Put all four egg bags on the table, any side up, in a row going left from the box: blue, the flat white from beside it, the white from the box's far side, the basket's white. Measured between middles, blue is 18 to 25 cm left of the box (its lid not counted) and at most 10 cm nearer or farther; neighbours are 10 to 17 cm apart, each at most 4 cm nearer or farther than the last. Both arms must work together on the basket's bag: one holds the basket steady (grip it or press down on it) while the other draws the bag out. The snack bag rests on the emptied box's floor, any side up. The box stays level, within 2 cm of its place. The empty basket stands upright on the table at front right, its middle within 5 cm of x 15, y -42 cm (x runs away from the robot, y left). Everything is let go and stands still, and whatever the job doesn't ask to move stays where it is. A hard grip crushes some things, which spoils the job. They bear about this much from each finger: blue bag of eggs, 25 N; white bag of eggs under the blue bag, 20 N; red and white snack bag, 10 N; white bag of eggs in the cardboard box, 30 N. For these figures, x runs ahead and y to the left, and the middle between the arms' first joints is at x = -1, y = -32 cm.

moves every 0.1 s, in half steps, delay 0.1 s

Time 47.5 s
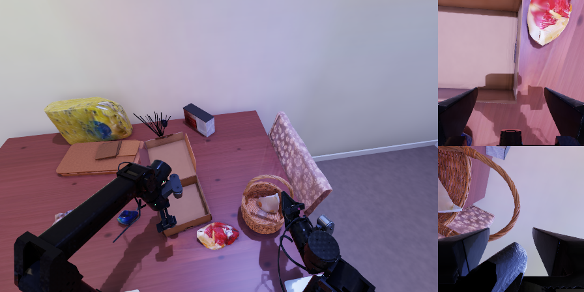C546 R549641333482508598475403504060 L459671330518598502463505593087

R512494507497514516500 L548498502506506498500
R512494505497514516500 L546498501506506498500
R512496507497516520500 L560498500506508498500
R515494509496518524500 L578498498506512498500
R512496505497512516500 L550498502506504500500
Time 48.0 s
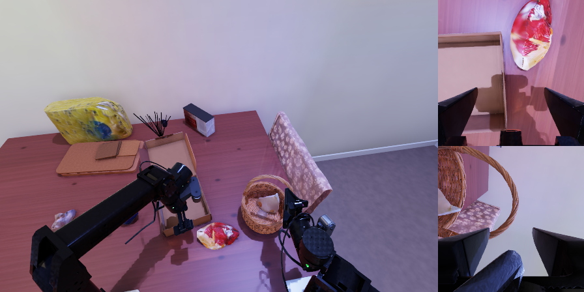C546 R551640335492509599490401509060 L475671328520598503472503596087

R512494505497512516500 L546498501506504500500
R512498507495516518500 L558498500508506499500
R513498509494520522500 L576500498508512499500
R512500505495514516500 L550498502506506498500
R508500501497506508500 L548500504506506498500
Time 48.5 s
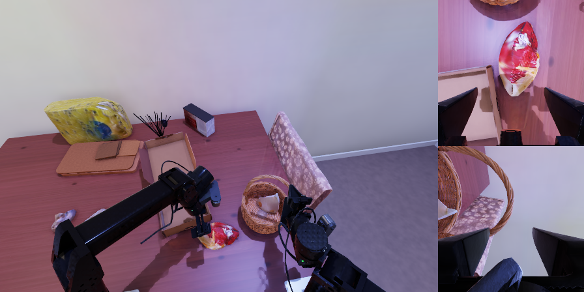C546 R553638337501511599505401511060 L488671326522598503481501598087

R504504500 L560500502506506498500
R504504500 L578502498508510499500
R502504500 L550502500506506500500
R500504500 L538522503506504500500
L540540505506504498500
